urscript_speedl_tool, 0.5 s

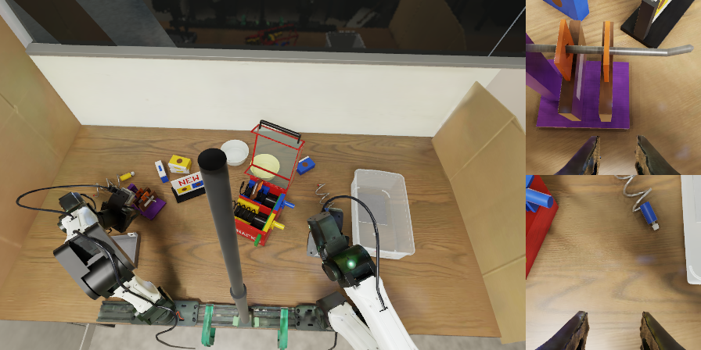R 189 792 295, 8 82 56, 99 -2 -12, 33. L -424 906 425, 35 73 59, 88 -5 -47, 24. Camera 1008, 2 84 54, 100 -2 0

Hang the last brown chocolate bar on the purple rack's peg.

speedl(in_tool([0.001, -0.001, -0.001, 0.01, -0.01, 0.01]), a=5) # right
rq_move(161) # right
speedl(in_tool([0.074, 0.130, -0.012, 0.19, 0.01, 0.05]), a=5) # left
rq_move(189) # left
